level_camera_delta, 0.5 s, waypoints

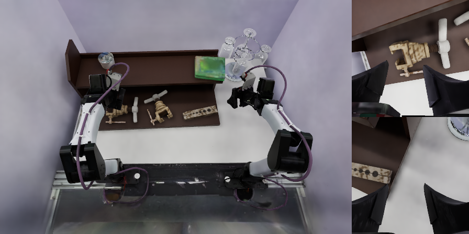R 315 831 542, -42 59 69, 89 10 45, 69. L -298 810 506, 1 75 66, 96 17 -21, 66. Camera 971, 1 89 46, 100 -2 0

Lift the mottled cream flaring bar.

R439528479521425513499 L513517499483565547499
